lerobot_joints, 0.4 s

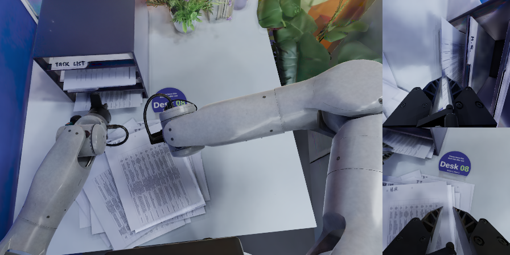R joints -7 -65 -24 -108 141 5 -62, 368 9 96, 32 9 -94, 21 -98 -2, 19. L joints 84 -56 -64 -99 -124 -24 46, 493 215 54, 67 -2 -74, 74 -2 67, 9. Camera 95 -14 853, 35 -4 -93, -10 -99 0
{"right_j1.pos": -7.0, "right_j2.pos": -65.0, "right_j3.pos": -23.6, "right_j4.pos": -108.5, "right_j5.pos": 141.3, "right_j6.pos": 4.5, "right_j7.pos": -62.3, "right_grip.pos": 23, "left_j1.pos": 84.2, "left_j2.pos": -55.6, "left_j3.pos": -64.1, "left_j4.pos": -98.9, "left_j5.pos": -124.0, "left_j6.pos": -24.1, "left_j7.pos": 46.2, "left_grip.pos": 11}

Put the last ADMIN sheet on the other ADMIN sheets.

{"right_j1.pos": -9.0, "right_j2.pos": -63.2, "right_j3.pos": -25.2, "right_j4.pos": -113.4, "right_j5.pos": 137.0, "right_j6.pos": 3.2, "right_j7.pos": -63.7, "right_grip.pos": 25, "left_j1.pos": 80.5, "left_j2.pos": -58.4, "left_j3.pos": -63.8, "left_j4.pos": -93.4, "left_j5.pos": -123.2, "left_j6.pos": -21.9, "left_j7.pos": 45.0, "left_grip.pos": 0}
